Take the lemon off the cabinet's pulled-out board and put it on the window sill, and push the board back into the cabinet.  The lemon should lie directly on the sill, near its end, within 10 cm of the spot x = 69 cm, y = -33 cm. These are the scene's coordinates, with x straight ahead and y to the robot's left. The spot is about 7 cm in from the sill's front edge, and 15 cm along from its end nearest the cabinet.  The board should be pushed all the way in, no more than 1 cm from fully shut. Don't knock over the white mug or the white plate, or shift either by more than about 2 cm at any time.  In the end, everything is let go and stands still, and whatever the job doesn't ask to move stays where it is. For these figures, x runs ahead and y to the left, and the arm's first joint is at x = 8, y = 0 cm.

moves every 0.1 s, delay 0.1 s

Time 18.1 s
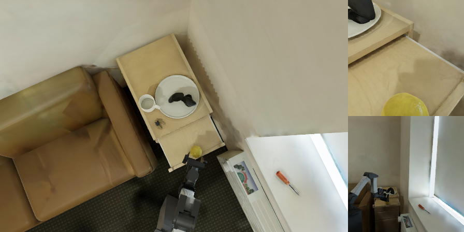C583 R535873241526547584596500471074

R503508511
R502508510
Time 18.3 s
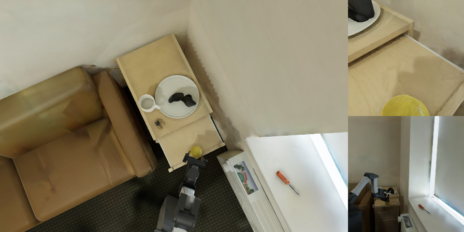C583 R536875242526548584596500471074

R502508510
R502507510
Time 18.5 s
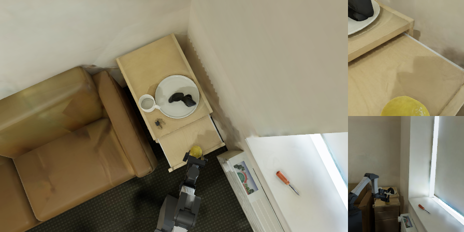C583 R536876243525548584596500471074

R502506511
R502504509
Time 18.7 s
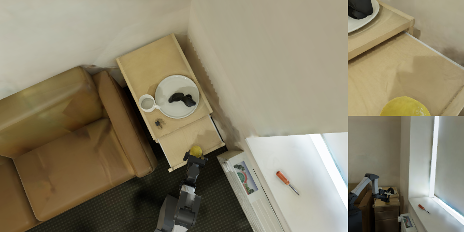C583 R536877244525548584596500471074

R501502507
R501501505
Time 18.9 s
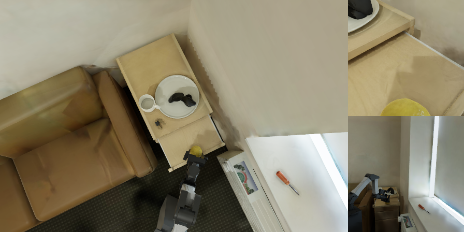C583 R536878245525548584596500471074

R501500505
R501500505
R501500505
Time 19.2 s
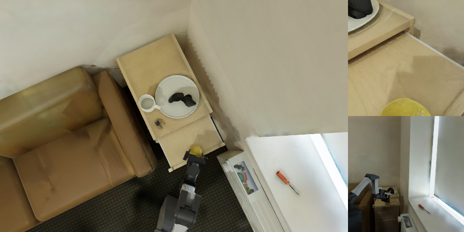C583 R536878245525548584596500471074

R501500504
hold
